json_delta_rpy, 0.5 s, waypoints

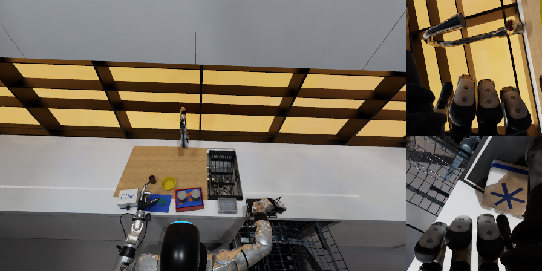R 288 -457 25, -1 1 -100, -35 94 1, 63, tips -12 -57 143, -12 -136 145, 3 -82 91, 19 -84 92, 32 -91 85. L 321 194 150, 53 -81 23, 81 57 15, 82, tips -13 51 139, -15 155 138, 6 89 85, 19 95 84, 32 100 78. Camera -66 -42 963, 71 -1 -71, 1 -100 3

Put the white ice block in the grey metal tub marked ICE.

{"right": {"position": {"x": -1.3, "y": -7.9, "z": 1.5}, "rotation": {"roll": -1.0, "pitch": -0.4, "yaw": -1.0}, "grip": 0.29, "thumb": {"thumb_x": 4.6, "thumb_y": -13.5, "thumb_z": -0.4}, "index": {"index_x": 5.5, "index_y": 13.7, "index_z": -0.4}}}
